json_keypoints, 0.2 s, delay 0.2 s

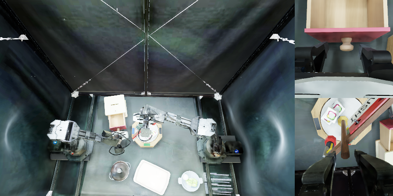R 118 -10 248, 1 0 -100, 5 100 0, 33. L 105 198 57, 49 11 -86, 19 -98 -2, 57. Camera -206 -10 1247, 44 0 -90, 2 -100 1
{"right": {"points": [116.8, -10.0, 367.8, 116.7, -37.0, 247.9, 119.4, 16.1, 247.7]}, "left": {"points": [45.9, 185.1, 160.2, 112.3, 160.6, 56.0, 97.6, 235.9, 57.2]}}

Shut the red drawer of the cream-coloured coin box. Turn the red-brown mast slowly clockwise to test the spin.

{"right": {"points": [115.6, -15.5, 363.9, 114.6, -37.8, 243.4, 117.0, 11.3, 244.4]}, "left": {"points": [63.4, 188.4, 164.7, 129.6, 162.3, 60.8, 115.6, 237.6, 61.2]}}
